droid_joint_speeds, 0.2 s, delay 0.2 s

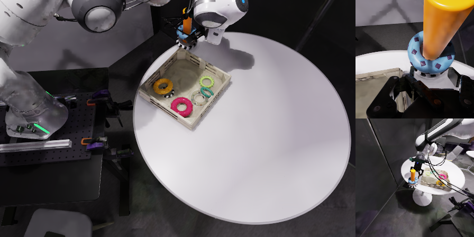R joints 15 58 8 -70 28 112 59, 606 361 73, -38 44 -81, 79 61 -4, 71. Camera 469 -437 826, 4 45 -89, 100 -8 0

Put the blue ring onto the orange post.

[-0.01, 0.08, 0.01, 0.03, 0.02, 0.04, -0.05, 0.31]
